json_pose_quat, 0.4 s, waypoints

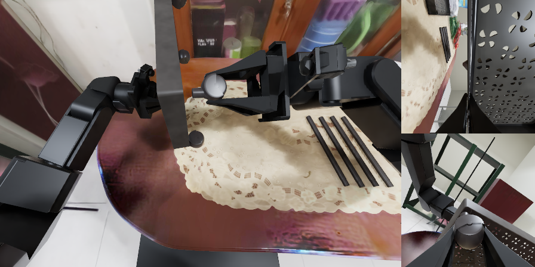R 397 8 303, -14 99 8, 85 8 53, 32. L 508 92 154, -8 -100 -1, 0 -1 100, 2. Base. Camera 220 25 487, 50 1 -87, 1 -100 -1
{"right": {"position": [0.397, 0.008, 0.303], "rotation": [0.401, -0.287, -0.615, -0.616], "gripper": 0.032}, "left": {"position": [0.508, 0.092, 0.154], "rotation": [0.704, 0.710, -0.029, -0.026], "gripper": 0.002}, "base": [0.000, 0.000, 0.000]}

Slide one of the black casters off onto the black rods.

{"right": {"position": [0.393, -0.023, 0.304], "rotation": [0.408, -0.276, -0.617, -0.614], "gripper": 0.000}, "left": {"gripper": 0.000}}
